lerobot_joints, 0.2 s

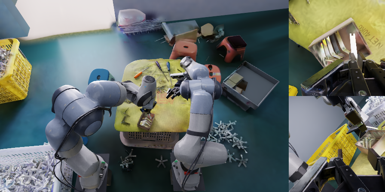R joints -4 59 -10 -76 42 49 63, 443 -225 134, -76 65 2, 47 58 -66, 50. L joints -40 9 -7 -133 -6 138 102, 337 -65 112, -10 -1 -100, 59 -80 -5, 11. Camera -190 -26 1188, 52 -1 -85, -2 -100 0
{"right_j1.pos": -3.9, "right_j2.pos": 59.4, "right_j3.pos": -9.8, "right_j4.pos": -76.5, "right_j5.pos": 42.3, "right_j6.pos": 48.7, "right_j7.pos": 62.5, "right_grip.pos": 56, "left_j1.pos": -39.6, "left_j2.pos": 8.7, "left_j3.pos": -6.6, "left_j4.pos": -133.4, "left_j5.pos": -5.8, "left_j6.pos": 138.3, "left_j7.pos": 101.6, "left_grip.pos": 12}

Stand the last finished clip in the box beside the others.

{"right_j1.pos": -3.9, "right_j2.pos": 59.0, "right_j3.pos": -9.9, "right_j4.pos": -77.1, "right_j5.pos": 42.4, "right_j6.pos": 48.9, "right_j7.pos": 62.2, "right_grip.pos": 57, "left_j1.pos": -37.7, "left_j2.pos": 10.2, "left_j3.pos": -6.8, "left_j4.pos": -132.1, "left_j5.pos": -9.5, "left_j6.pos": 136.6, "left_j7.pos": 106.0, "left_grip.pos": 1}
